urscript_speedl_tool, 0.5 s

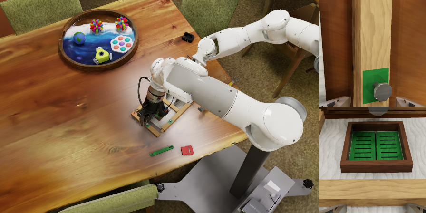R 51 1187 743, -58 53 -62, -73 0 68, 43. L -71 1185 624, -28 91 -30, -63 -41 -66, 32. Camera 1204, 0 86 51, 100 0 0

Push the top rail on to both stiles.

speedl(in_tool([0.000, 0.000, 0.000, 0.00, 0.00, 0.00]), a=5) # right
rq_move(118) # right
speedl(in_tool([0.001, 0.003, 0.000, 0.41, -0.01, -0.01]), a=5) # left
rq_move(156) # left
